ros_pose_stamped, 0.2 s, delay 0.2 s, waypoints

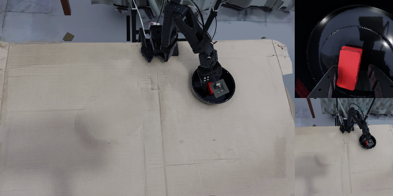R 128 164 20, 27 34 -90, 28 -92 -26, 26. Camera 515 -129 792, -41 10 -91, 6 99 8
pose: {position: {x: 0.1277, y: 0.1635, z: 0.0205}, orientation: {x: -0.968, y: -0.120, z: -0.157, w: 0.155}}
gripper: {position: 0.0263}

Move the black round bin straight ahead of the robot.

pose: {position: {x: 0.1272, y: 0.1669, z: 0.0231}, orientation: {x: -0.967, y: -0.115, z: -0.161, w: 0.158}}
gripper: {position: 0.0342}
